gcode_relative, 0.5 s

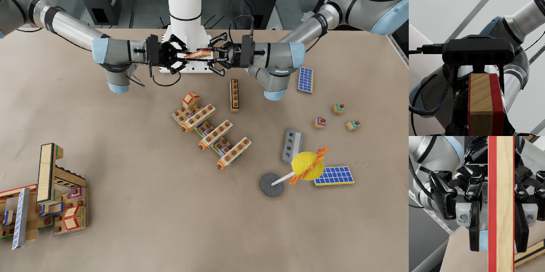R 236 26 196, -14 97 -22, 73 -5 -68, 17. L 275 49 238, -21 -96 -16, -74 5 67, 29. Camera 800 5 697, -43 7 -90, 6 100 5

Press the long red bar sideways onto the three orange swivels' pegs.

T1 G91 G1 X0.0 Y0.0 Z0.0 A-0.1 B0.0 C-0.1 S0.0
T2 G91 G1 X-0.2 Y0.1 Z0.3 A0.0 B0.0 C0.0 S0.0
